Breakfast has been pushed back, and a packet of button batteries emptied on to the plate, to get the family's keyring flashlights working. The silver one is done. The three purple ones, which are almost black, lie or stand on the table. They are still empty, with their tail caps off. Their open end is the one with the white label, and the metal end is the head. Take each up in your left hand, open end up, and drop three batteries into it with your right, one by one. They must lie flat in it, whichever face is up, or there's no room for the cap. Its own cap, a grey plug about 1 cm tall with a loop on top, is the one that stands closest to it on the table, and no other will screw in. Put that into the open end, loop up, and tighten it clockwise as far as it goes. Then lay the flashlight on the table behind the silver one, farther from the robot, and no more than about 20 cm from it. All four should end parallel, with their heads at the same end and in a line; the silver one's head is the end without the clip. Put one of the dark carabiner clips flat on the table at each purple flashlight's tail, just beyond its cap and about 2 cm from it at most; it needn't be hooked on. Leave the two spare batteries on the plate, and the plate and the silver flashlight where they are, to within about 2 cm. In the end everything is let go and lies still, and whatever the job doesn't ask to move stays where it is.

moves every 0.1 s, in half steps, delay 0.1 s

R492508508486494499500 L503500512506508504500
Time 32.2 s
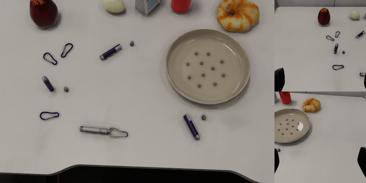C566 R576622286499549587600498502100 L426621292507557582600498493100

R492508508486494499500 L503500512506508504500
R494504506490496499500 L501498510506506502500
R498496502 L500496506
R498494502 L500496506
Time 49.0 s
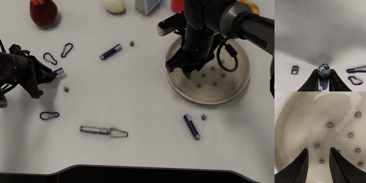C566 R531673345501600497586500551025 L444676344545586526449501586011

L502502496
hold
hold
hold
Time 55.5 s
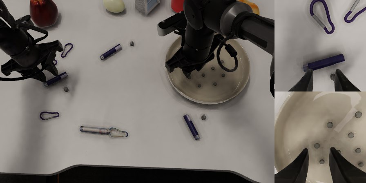C566 R531673345501600497586500551025 L445673343525597494594478526025

L498506498505548510500
L498506498505548512500
L498504498505548512500
L498504498503550512500
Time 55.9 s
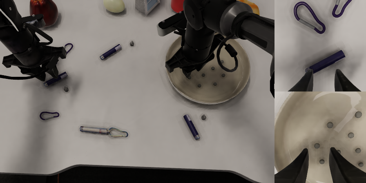C566 R531673345501600497586500551025 L444674343517598491598483499025

L496504498503550512500
L496504498501550512500
L496504498501550512500
L498504498501550512500
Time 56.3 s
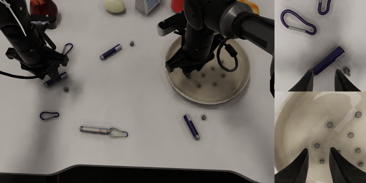C566 R531673345501600497586500551025 L444674343508599488595489472025

L498504498501548510500
L498504500499548512500
L496504500499548512500
L496504500497550512500
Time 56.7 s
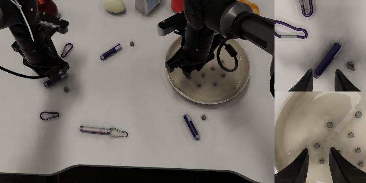C566 R531673345501600497586500551025 L444674343499599487585494448025

L496504498497550512500
L496504498497548512500
L498504498497548512500
L498502500495548512500
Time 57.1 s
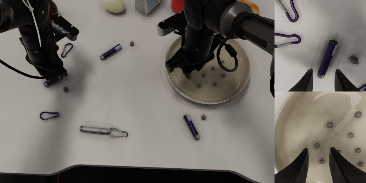C566 R531673345501600497586500551025 L444674343490599488569498427025

L498502500495548514500
L496502500495534510500
L496504498496518506500
L496504498498506502500
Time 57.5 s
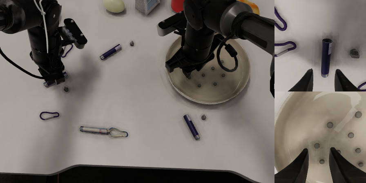C566 R531673345501600497586500551025 L444674343482598488553500415025

hold
hold
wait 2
R513502515 L500520494498502500500
R526506529 L500538492498504500500
